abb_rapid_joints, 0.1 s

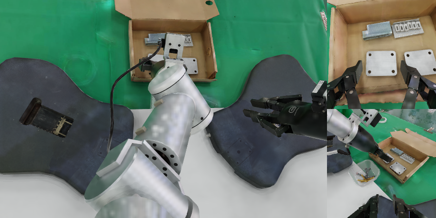R joints 27 57 -125 94 82 -36 48, 412 -177 161, 46 49 -74, 73 -68 0, 30. L joints -58 10 135 -20 8 26 -138, 605 17 33, 63 -7 -77, -12 -99 0, 73. Camera 136 198 885, 35 -19 -92, -8 -98 18
T_ROB_R: MoveAbsJ [26.6,56.8,-124.9,94.1,81.9,-36.4,47.6], vmax, fine, tool0;
T_ROB_R: g_MoveTo 29.5;
T_ROB_L: MoveAbsJ [-57.7,10.0,135.3,-20.2,7.9,25.7,-137.7], vmax, fine, tool0;
T_ROB_L: g_MoveTo 72.9;

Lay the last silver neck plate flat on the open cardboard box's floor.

T_ROB_L: MoveAbsJ [-57.7,10.0,135.3,-19.9,8.0,25.5,-137.9], vmax, fine, tool0;
T_ROB_L: g_MoveTo 79.8;
